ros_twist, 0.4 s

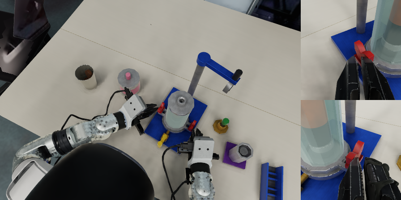R 311 -61 61, 83 46 -31, 48 -87 1, 7. L 314 84 59, 82 -48 -31, -50 -86 -1, 6. Camera 92 -37 697, 34 21 -92, 52 -85 0

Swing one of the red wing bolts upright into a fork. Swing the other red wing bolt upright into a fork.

right_twist: {linear: {x: 0.001, y: -0.002, z: -0.001}, angular: {x: 0.00, y: 0.00, z: 0.00}}
right_gripper: {position: 0.007}
left_twist: {linear: {x: 0.000, y: 0.000, z: 0.000}, angular: {x: 0.00, y: 0.00, z: 0.00}}
left_gripper: {position: 0.005}
